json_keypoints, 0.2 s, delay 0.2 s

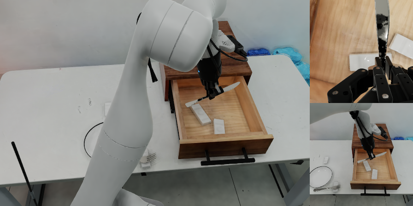R 528 -22 155, 14 -15 -98, -72 -69 0, 11. Camera -179 -82 863, 63 24 -74, 36 -93 0
{"arm": {"points": [511.3, -4.6, 272.2, 539.3, -11.3, 154.7, 516.8, -32.9, 154.7]}}

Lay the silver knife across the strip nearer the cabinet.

{"arm": {"points": [513.9, -10.7, 264.5, 538.4, -21.1, 147.1, 523.9, -34.9, 147.0]}}
